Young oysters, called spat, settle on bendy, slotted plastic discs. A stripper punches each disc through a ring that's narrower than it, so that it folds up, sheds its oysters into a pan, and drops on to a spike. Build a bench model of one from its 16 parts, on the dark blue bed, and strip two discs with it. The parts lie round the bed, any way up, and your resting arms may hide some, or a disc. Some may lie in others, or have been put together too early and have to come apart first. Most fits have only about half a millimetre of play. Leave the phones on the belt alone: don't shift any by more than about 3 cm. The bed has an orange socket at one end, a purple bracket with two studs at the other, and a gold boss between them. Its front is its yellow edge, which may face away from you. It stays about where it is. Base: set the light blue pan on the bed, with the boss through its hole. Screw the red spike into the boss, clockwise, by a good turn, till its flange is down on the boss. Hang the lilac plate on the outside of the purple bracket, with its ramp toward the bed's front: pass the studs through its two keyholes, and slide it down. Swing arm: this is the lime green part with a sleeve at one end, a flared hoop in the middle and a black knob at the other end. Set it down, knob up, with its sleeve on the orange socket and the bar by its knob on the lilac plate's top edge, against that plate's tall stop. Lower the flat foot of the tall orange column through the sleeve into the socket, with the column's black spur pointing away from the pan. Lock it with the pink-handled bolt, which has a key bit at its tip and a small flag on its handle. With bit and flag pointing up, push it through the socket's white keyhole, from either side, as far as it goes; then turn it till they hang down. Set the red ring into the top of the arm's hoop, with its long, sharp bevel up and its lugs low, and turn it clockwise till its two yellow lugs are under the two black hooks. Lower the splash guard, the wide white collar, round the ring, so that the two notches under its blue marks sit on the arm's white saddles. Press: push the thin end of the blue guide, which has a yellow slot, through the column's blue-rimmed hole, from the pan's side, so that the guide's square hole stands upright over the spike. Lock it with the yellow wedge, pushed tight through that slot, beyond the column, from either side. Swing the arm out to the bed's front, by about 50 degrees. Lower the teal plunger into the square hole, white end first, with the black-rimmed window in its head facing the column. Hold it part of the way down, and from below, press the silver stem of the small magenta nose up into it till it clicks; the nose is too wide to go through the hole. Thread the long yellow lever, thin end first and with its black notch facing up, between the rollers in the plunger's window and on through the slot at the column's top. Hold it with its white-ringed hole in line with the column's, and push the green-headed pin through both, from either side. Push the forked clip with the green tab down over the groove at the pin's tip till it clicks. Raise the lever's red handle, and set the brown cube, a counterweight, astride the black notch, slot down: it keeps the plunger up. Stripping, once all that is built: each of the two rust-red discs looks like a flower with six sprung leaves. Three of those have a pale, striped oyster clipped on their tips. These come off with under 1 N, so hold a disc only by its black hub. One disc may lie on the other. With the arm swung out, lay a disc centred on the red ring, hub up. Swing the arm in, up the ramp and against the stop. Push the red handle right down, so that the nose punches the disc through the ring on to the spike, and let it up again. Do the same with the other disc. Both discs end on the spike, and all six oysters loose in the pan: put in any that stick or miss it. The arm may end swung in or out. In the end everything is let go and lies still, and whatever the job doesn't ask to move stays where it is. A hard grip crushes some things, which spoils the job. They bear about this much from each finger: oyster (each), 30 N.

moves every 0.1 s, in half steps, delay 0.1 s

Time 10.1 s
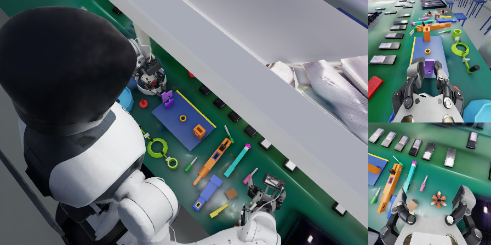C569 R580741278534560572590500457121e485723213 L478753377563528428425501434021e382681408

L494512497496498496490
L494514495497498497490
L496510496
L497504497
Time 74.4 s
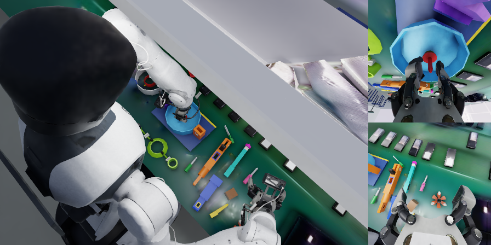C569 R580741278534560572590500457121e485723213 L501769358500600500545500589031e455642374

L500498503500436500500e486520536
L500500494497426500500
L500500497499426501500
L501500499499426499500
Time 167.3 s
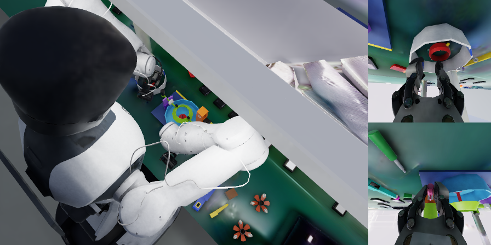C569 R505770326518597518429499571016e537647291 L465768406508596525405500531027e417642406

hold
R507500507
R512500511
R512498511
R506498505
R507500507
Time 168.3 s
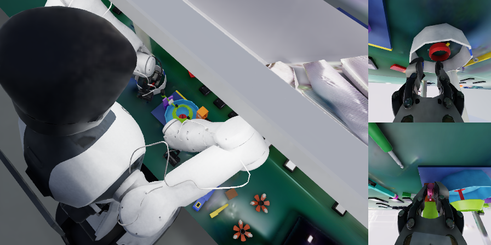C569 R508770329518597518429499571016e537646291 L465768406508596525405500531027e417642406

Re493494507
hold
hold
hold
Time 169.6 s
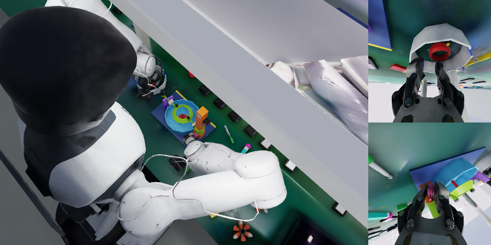C569 R508769330483583553438449560016e548650266 L465768406508596525405500531027e417642406

R500498503528502529490
R501498501526502527490
R501500501528502526490
R501500501529502527490
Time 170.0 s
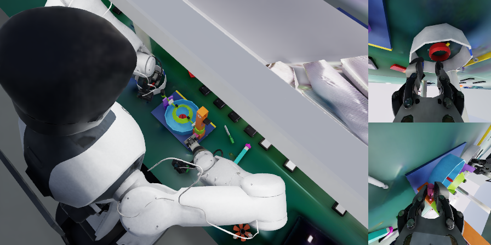C569 R507769330468565569451427547016e550658256 L465768406508596525405500531027e417642406

R501500501528502529490
R501500501526502527490
R501500501528502526490
R501500501516502515490
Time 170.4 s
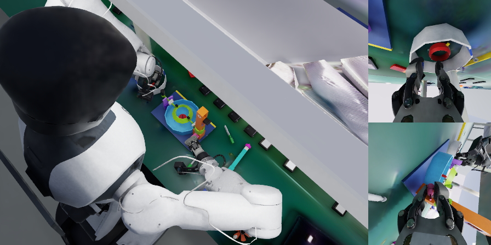C569 R507768330457542580468410530016e550667251 L465768406508596525405500531027e417642406

R501502501504502504490e498516484
Re500506486
hold
hold
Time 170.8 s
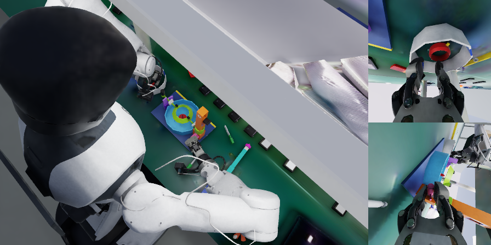C569 R507768330457540581470409529016e550671250 L465768406508596525405500531027e417642406

R501500501500500500515
R501500501500500500515
R501500501500500500512
hold
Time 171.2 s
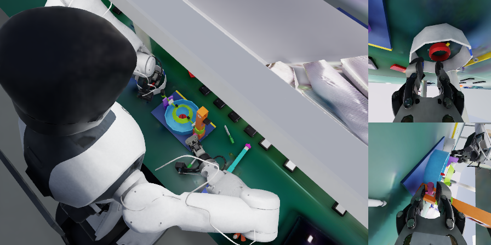C569 R508768331458540581470409529029e550671250 L465768406508596525405500531027e417642406

hold
hold
hold
R502496489
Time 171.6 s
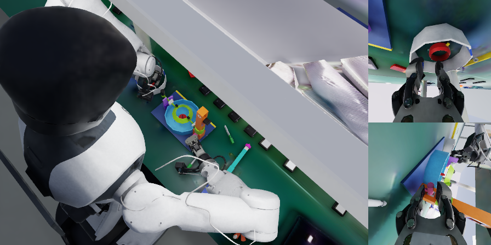C569 R508768330457540581470409529029e550671249 L465768406508596525405500531027e417642406

R509492481
R511490480
R508490486
R507492487e496500466
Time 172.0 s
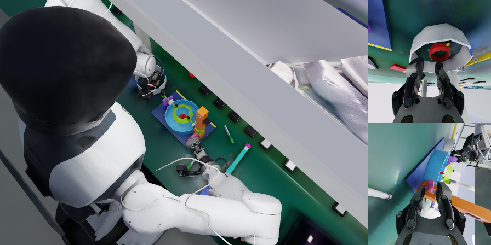C569 R509767327457540581470409529029e550670246 L465768406508596525405500531027e417642406

R507494490e495502465
R508494491
R504494490
R505494491
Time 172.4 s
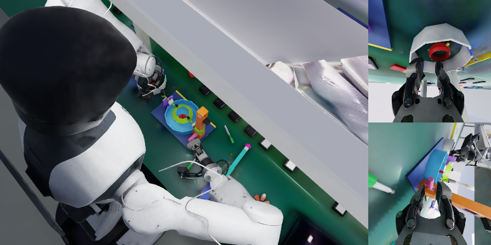C569 R510766325457540581470409529029e549669241 L465768406508596525405500531027e417642406

R503498494
hold
hold
hold
hold
L499502499
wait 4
L500514503
L502526504
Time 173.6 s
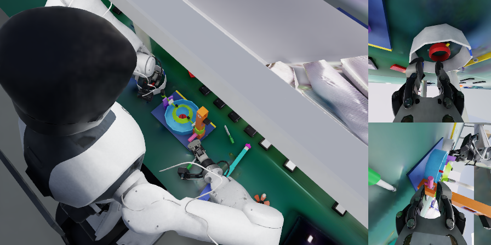C569 R511765324457540581470409529029e549669240 L465769406508596525405500531027e417643406

L500530506
L500526506
L499516504
L500514503
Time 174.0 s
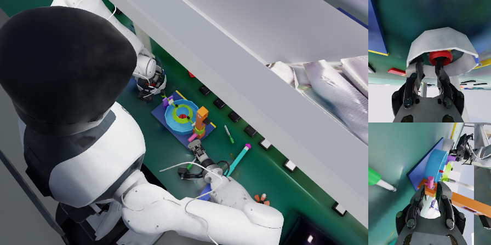C569 R511765324457540581470409529029e549669240 L465774407508597525405500531027e419646407

L502514504
L502512504
L500506503
L500508503
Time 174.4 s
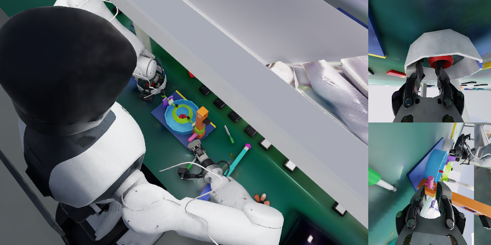C569 R511765324457540581470409529029e549669240 L465776408508597525405500531027e420648407

L502510504
L502512504
L502510504
L501506501
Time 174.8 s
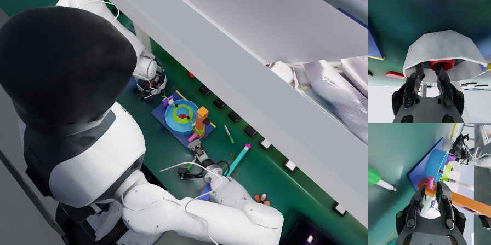C569 R511765324457540581470409529029e549669240 L465778408508597525405500531027e420649407

hold
hold
hold
L501498501497500500473
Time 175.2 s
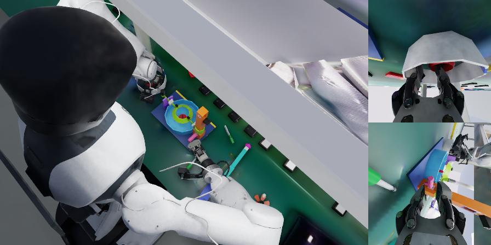C569 R511765324457540581470409529029e549669240 L465778408508597525405500531027e421650407

L500500500497500500473
L502498504501500499486
L500498503500500500495
L497500497499500501495
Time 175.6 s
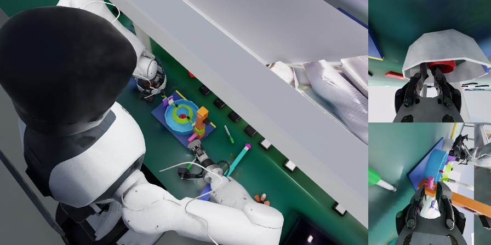C569 R511765324457540581470409529029e549669240 L465778408508597524405500532007e420649407

L499500501500500500495
L499488501
L500476500
L500458500
